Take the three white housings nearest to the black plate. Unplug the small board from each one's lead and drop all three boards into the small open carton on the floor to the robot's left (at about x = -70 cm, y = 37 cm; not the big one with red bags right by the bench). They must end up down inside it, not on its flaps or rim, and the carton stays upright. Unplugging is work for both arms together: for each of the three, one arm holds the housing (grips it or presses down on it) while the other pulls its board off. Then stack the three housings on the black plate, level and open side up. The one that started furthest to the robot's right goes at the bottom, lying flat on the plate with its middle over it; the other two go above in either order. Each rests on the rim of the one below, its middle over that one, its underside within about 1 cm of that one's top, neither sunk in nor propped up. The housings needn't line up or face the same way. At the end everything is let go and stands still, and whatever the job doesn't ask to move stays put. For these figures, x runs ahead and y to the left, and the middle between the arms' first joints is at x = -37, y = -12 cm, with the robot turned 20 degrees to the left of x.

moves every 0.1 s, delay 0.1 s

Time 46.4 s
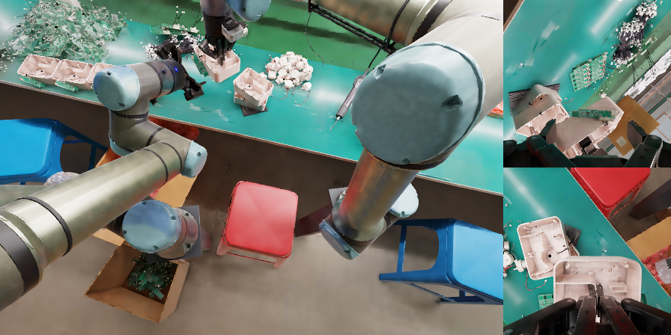C569 R486643396500600499421500439003 L469637385531559574448445565087

L500510513503499502500
L499510513503499502500
L500508508
L501508508
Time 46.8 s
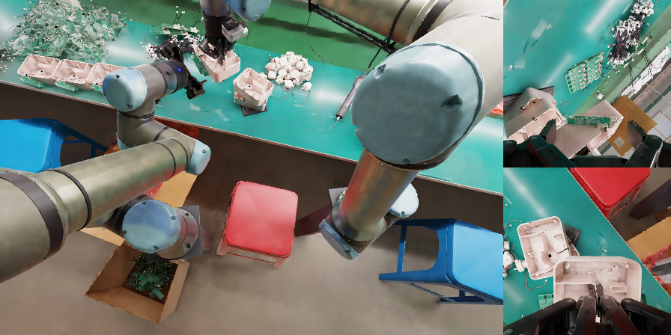C569 R486643396500600499421500439003 L469640389529557576449442563087

L501507510501500501500
L501507509
L502505507
L502505507
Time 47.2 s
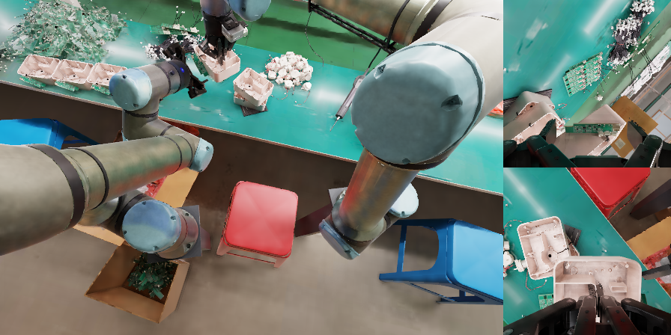C569 R486643396500600499421500439003 L469643392529557577449441563087

L502505507500500500494
L501503504500500500494
L501501501500500500460
L500500500500500500460
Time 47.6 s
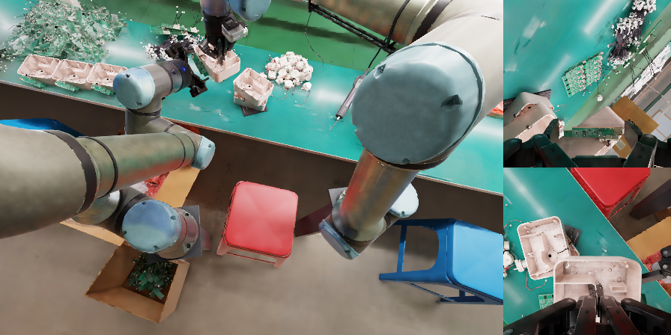C569 R486643396500600499421500439003 L470644394529557577449441563081

L500500500500500500460
L500500500500500500460
L499500499500500500460
L497500498500500500460
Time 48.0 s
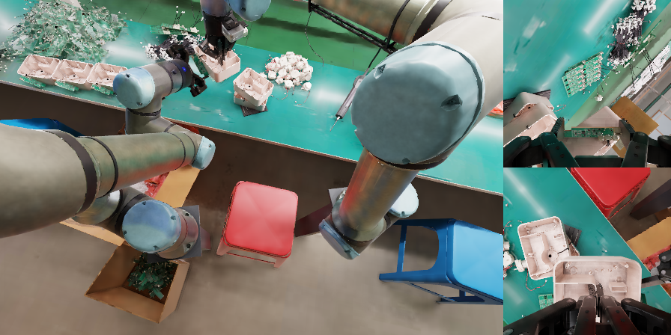C569 R486643396500600499421500439003 L470644394529557577449441563070

L494500495
L491500493
L486494489
L482488486
